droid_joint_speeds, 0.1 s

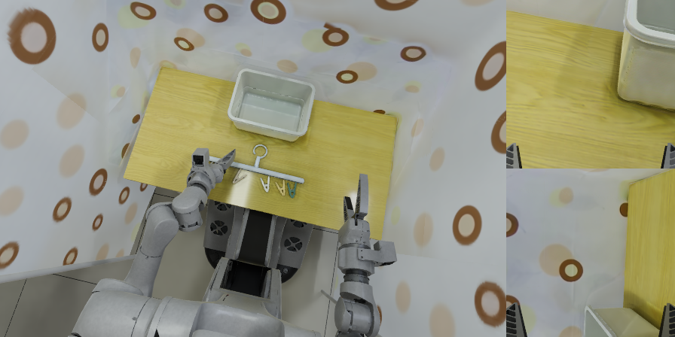R joints -153 16 12 -163 97 -21 -24, 366 -249 271, 94 2 -35, -35 -1 -94, 119. L joints 112 14 2 -146 -57 61 53, 438 200 97, 71 3 -71, 15 -98 11, 119. Camera 177 7 1087, 22 5 -97, 21 -98 0

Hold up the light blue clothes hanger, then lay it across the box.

[0.00, 0.00, 0.00, 0.00, 0.00, 0.00, 0.00, 0.00, -0.02, -0.11, 0.81, 0.16, 0.82, -0.14, -0.08, 0.01]
